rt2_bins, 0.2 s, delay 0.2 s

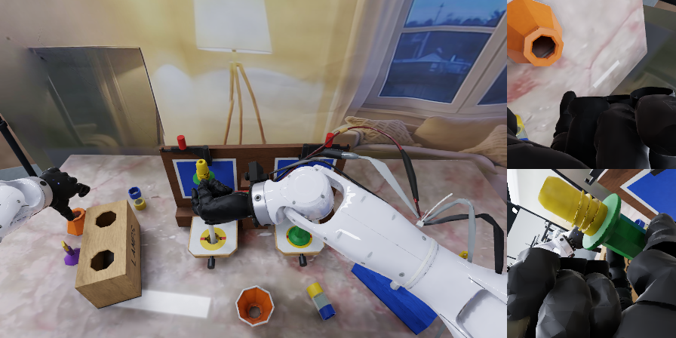R 479 109 267, 81 39 -43, 42 -91 -3, 25, tips -15 -130 180, -12 -169 182, -18 -134 104, -4 -136 98, 14 -135 95. L 549 522 111, 0 -4 -100, 99 10 0, 58, tips -11 114 200, -5 191 190, 1 131 108, 14 131 99, 30 132 94. Camera 84 -9 723, 71 2 -70, 3 -100 0

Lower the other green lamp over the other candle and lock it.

0 128 130 128 127 124 129 255 128 128 128 128 128 128 128 128 128 128 128 128 128 128 128 129 130 124 131 129 129 91 128 128 128 128 128 128 128 128 128 128 128 128 128 128 128
